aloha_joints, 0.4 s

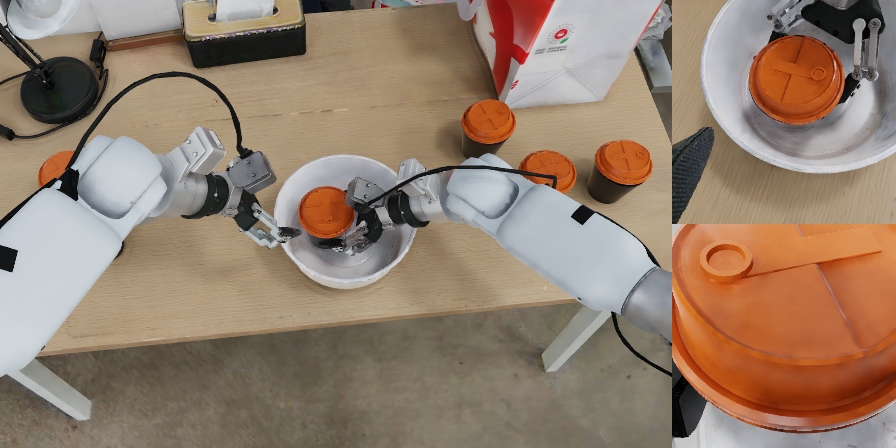R joints 22 59 -74 63 68 -13 -35, 658 5 38, 26 72 -64, 94 -33 0, 77. L joints -55 -56 102 -74 -86 20 43, 632 68 164, 22 -61 -76, -94 -35 0, 97. Camera 175 54 1004, 44 -6 -89, -13 -99 0
[-0.960, -0.978, 1.773, -1.286, -1.498, 0.352, 0.742, 0.99, 0.389, 1.023, -1.286, 1.098, 1.188, -0.235, -0.613, 0.79]

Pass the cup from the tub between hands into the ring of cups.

[-0.971, -0.987, 1.777, -1.258, -1.473, 0.330, 0.813, 1.00, 0.418, 1.014, -1.284, 1.102, 1.183, -0.246, -0.659, 0.69]
